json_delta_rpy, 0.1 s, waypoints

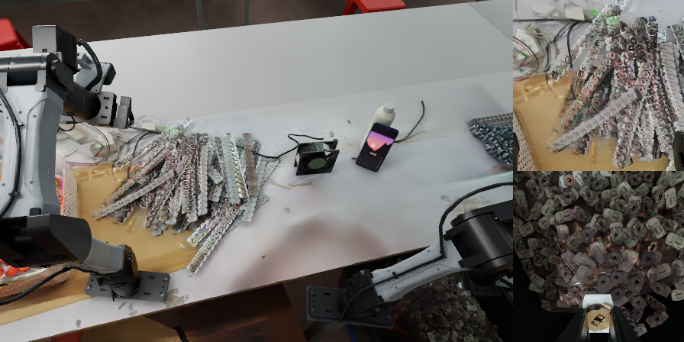R 99 -627 -40, 1 -15 -99, -100 0 -1, 16. L 280 321 323, 49 0 -87, 0 -100 0, 98. Camera -192 -39 842, 57 3 -82, 8 -100 3

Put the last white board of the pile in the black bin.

{"right": {"position": {"x": 0.9, "y": -58.3, "z": -56.4}, "rotation": {"roll": -2.2, "pitch": 0.4, "yaw": 0.5}, "grip": 0.10}, "left": {"position": {"x": 0.0, "y": -0.2, "z": 0.0}}}
